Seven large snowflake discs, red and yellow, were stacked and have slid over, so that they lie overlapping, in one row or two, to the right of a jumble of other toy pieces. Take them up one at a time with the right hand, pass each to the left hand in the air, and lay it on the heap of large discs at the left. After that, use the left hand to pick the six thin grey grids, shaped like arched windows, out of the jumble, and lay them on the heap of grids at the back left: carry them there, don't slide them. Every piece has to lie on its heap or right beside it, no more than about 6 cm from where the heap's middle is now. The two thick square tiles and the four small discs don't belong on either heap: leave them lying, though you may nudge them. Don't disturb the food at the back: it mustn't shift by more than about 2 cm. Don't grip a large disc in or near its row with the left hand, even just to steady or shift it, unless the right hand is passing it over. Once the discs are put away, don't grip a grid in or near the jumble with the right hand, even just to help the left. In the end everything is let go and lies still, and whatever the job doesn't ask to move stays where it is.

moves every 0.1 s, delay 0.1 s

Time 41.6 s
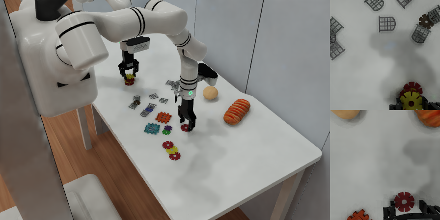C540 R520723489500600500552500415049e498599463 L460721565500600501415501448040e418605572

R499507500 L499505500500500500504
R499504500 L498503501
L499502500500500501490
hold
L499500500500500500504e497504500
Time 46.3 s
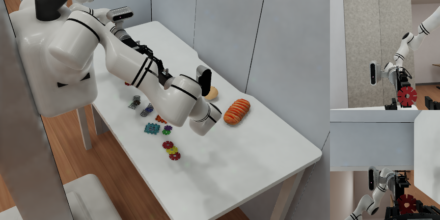C540 R485661502447502585501600499037e510618403 L483661506553500415415500447056e398633560

R498499504 L505499491
L503500493
L501501497
L500501498
hold
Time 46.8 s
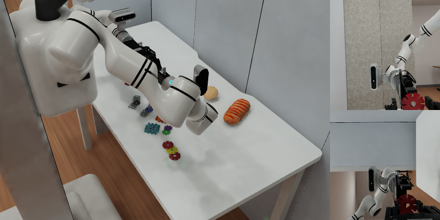C540 R484661504448501585501600499037e510619404 L485660503553500415415500447056e399634559

hold
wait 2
L500501499501500500474
L500500500500500500474
L500500500500500500483
L500500501500500500492
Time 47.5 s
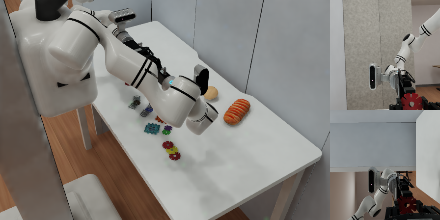C540 R484661504448501585501600499037e510619404 L485660502552500415415500448040e399634559

L500500501500500500492
L500500501500500500492
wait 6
R502501497500500500514 L499501503
R503501495500500500512 L497501506
R507504488498496496507 L494503514505500502490
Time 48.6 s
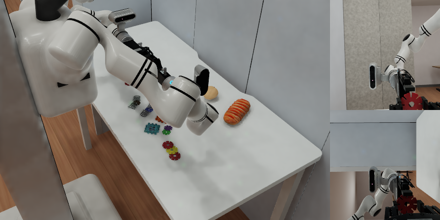C540 R485661503448501585501600500048e511618404 L484661503552500415415499448040e398632561

R509506482497493491500 L490504520508500504490
R513512477494489482500 L486510528514500508490
R513517473492485477500 L484516533519500511490
R516519473492484475500 L484519536521500511490
R515522475492483476500 L484521534521501511490
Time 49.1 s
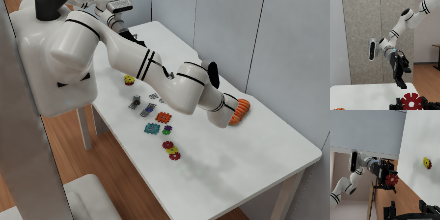C540 R490668491435527572531595493048e515609407 L478667519551530419415499447039e392621569

R513524476491483476500 L485523533521501511490
R512525478492484475500 L487522533521501511490
R511526478492484475500 L487524532520501511490e505464514
R511527478491484476500 L488525532520502511490
R511527480492483476500 L488528532521501512490
